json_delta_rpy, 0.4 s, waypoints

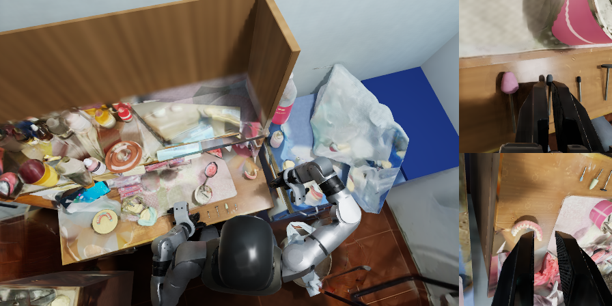R 249 -100 123, -8 46 -88, -55 72 43, 15. L 132 165 17, 51 -24 -83, 21 -89 39, 4. Camera 45 49 1081, 30 1 -95, 9 -100 1

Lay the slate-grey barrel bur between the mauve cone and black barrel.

{"right": {"position": {"x": 0.0, "y": -0.1, "z": -0.1}}, "left": {"position": {"x": 0.2, "y": 0.1, "z": 12.6}, "rotation": {"roll": -0.1, "pitch": 0.0, "yaw": 0.0}, "grip": 0.23}}
